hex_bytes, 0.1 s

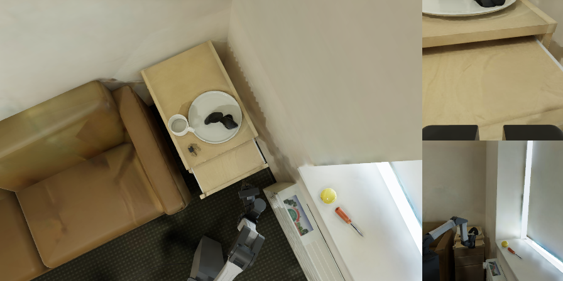R 167 1552 -25, -19 40 90, 98 -2 21, 0. Camera 1503, 0 99 12, 100 0 0

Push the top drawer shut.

83D7D48A48238127F2FFF
